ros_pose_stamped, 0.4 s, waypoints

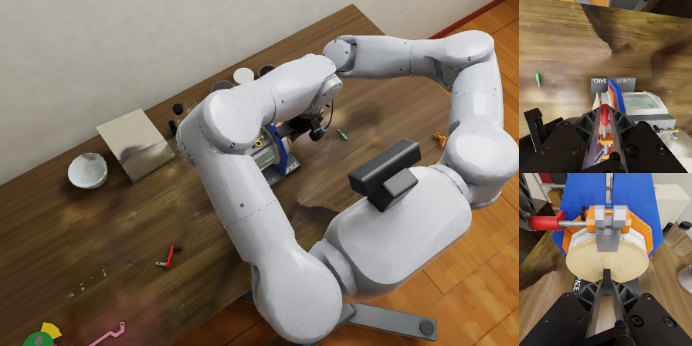R 429 -122 138, -2 71 -71, 100 3 0, 10. L 358 -84 208, 7 8 -99, -6 100 7, 11. Camera -34 286 1134, 35 -23 -91, -56 -83 0
right_pose: {position: {x: 0.4288, y: -0.1221, z: 0.1384}, orientation: {x: -0.643, y: -0.664, z: -0.268, w: 0.274}}
right_gripper: {position: 0.0098}
left_pose: {position: {x: 0.3583, y: -0.0837, z: 0.2081}, orientation: {x: -0.029, y: 0.998, z: 0.038, w: 0.036}}
left_gripper: {position: 0.0111}

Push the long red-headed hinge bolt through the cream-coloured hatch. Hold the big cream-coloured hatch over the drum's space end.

right_pose: {position: {x: 0.4288, y: -0.1221, z: 0.1384}, orientation: {x: -0.642, y: -0.664, z: -0.268, w: 0.273}}
right_gripper: {position: 0.0000}
left_pose: {position: {x: 0.3682, y: -0.0825, z: 0.2081}, orientation: {x: -0.030, y: 0.998, z: 0.039, w: 0.037}}
left_gripper: {position: 0.0000}
